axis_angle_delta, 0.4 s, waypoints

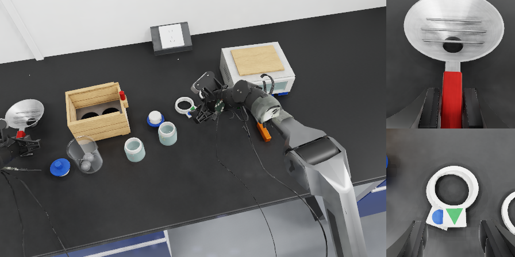R 586 -120 43, 51 44 -74, 66 -75 1, 43. L 582 417 46, 78 -6 -62, -7 -100 0, 16. Camera 18 34 778, 55 -13 -82, -23 -97 0

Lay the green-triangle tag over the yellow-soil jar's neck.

right position: 1.7 1.4 -2.3; rotation: 0.01 -0.71 -0.70 0.7; gripper: 4.4
left gripper: 0.0
